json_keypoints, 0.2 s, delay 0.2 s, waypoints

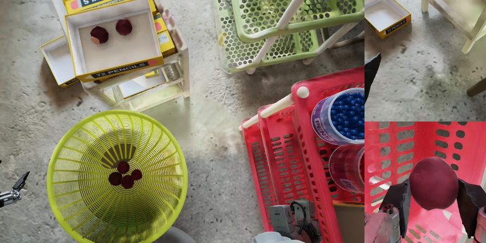R 268 -614 368, 13 -78 -61, 19 -59 79, 35. L 409 307 407, 76 -27 -59, -30 -95 5, 92. Camera 441 -205 1160, 14 3 -99, 1 -100 -3
{"right": {"points": [251.7, -521.0, 441.9, 262.5, -598.3, 346.6, 273.2, -630.7, 390.2]}, "left": {"points": [317.6, 339.3, 477.2, 392.6, 253.6, 409.5, 425.8, 360.7, 403.9]}}

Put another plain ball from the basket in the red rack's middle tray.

{"right": {"points": [264.8, -577.0, 389.5, 279.3, -654.2, 295.1, 306.3, -678.2, 333.5]}}
